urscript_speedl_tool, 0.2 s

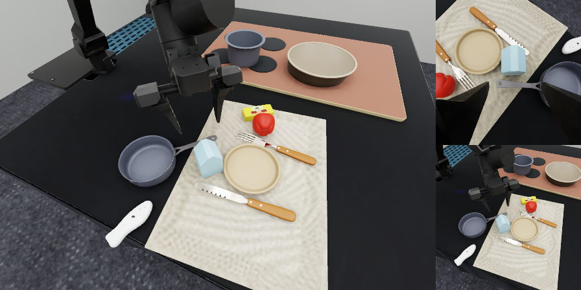R -45 274 254, 16 89 -43, -94 0 -34, 75. Camera 374, -2 81 58, 100 2 0

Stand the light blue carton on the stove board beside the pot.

speedl(in_tool([0.002, -0.003, -0.006, 0.01, 0.01, -0.01]), a=5)
rq_move(29)
